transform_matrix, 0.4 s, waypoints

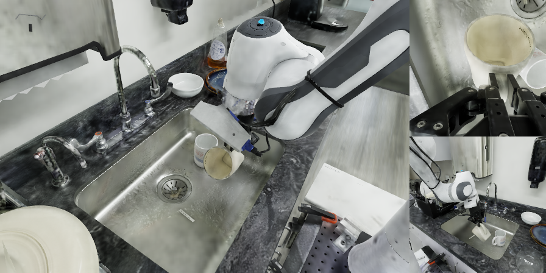R 432 -16 80, 15 -18 -97, 98 -9 17, 16. Camera 194 451 545, 43 -62 -65, -80 -60 5
matrix: 0.118 0.982 0.150 0.432 0.979 -0.089 -0.184 -0.016 -0.168 0.168 -0.971 0.080; gripper: 0.016

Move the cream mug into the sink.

matrix: -0.149 0.987 0.067 0.433 0.894 0.164 -0.417 0.073 -0.422 -0.002 -0.906 0.000; gripper: 0.000
